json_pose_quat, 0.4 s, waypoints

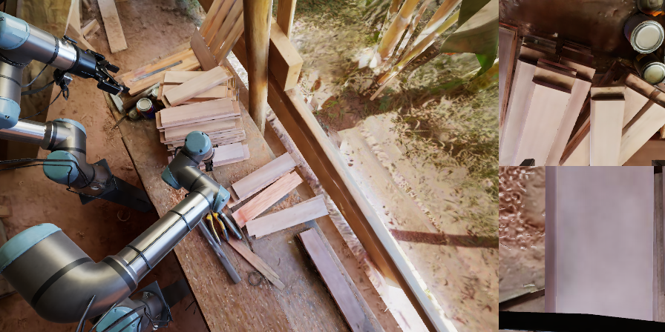R 509 103 98, 6 20 -98, 30 93 21, 72. L 375 367 402, 46 1 -89, 0 100 0, 88. Camera 481 -303 1100, 15 27 -95, 87 -50 0
{"right": {"position": [0.509, 0.103, 0.098], "rotation": [0.015, 0.154, 0.983, 0.103], "gripper": 0.072}, "left": {"position": [0.375, 0.367, 0.402], "rotation": [0.239, -0.002, 0.971, 0.003], "gripper": 0.088}}

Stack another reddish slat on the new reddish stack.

{"right": {"position": [0.511, 0.112, 0.095], "rotation": [0.015, 0.155, 0.982, 0.104], "gripper": 0.060}}
